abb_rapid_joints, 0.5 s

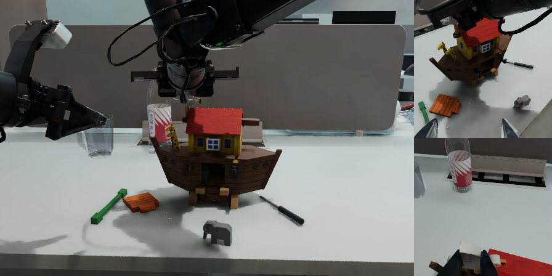R joints 50 113 92 -9 39 20, 442 47 213, 90 11 -42, 12 -99 0, 15. L joints -15 38 25 -7 25 11, 254 161 205, 71 -63 -32, -67 -75 -1, 51. Camera -223 -18 306, 96 4 -26, 4 -100 0
T_ROB_R: MoveAbsJ [50.4,112.7,91.8,-9.1,39.1,19.6], vmax, fine, tool0;
T_ROB_R: g_MoveTo 14.5;
T_ROB_L: MoveAbsJ [-15.2,37.7,25.1,-6.6,24.7,10.9], vmax, fine, tool0;
T_ROB_L: g_MoveTo 50.8;

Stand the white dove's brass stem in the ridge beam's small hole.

T_ROB_R: MoveAbsJ [50.4,112.8,91.6,-8.9,39.0,19.0], vmax, fine, tool0;
T_ROB_R: g_MoveTo 33.5;
T_ROB_L: MoveAbsJ [-15.0,38.0,24.0,-7.5,24.5,5.4], vmax, fine, tool0;
T_ROB_L: g_MoveTo 57.3;
